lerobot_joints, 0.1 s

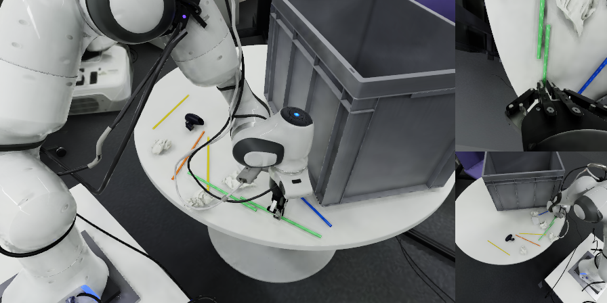R joints 6 34 -23 -128 33 156 34, 492 -187 16, 0 0 -100, 98 21 0, 13. Camera 1 -480 773, 52 52 -68, 70 -71 -1
{"j1.pos": 5.6, "j2.pos": 33.6, "j3.pos": -23.0, "j4.pos": -127.6, "j5.pos": 32.6, "j6.pos": 155.8, "j7.pos": 34.4, "grip.pos": 15}

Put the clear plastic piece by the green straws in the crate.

{"j1.pos": 5.4, "j2.pos": 33.3, "j3.pos": -22.9, "j4.pos": -127.6, "j5.pos": 32.7, "j6.pos": 155.5, "j7.pos": 34.2, "grip.pos": 15}
